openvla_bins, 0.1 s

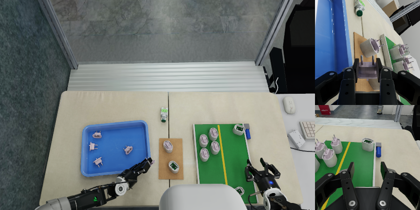R 429 247 1150, -8 -57 82, 100 -9 3, 56. L -46 259 1211, 59 -41 69, 63 -29 -72, 31. Camera 1266, -1 -50 -87

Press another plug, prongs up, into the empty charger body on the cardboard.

128 128 128 128 128 128 162 140 132 124 149 125 146 48
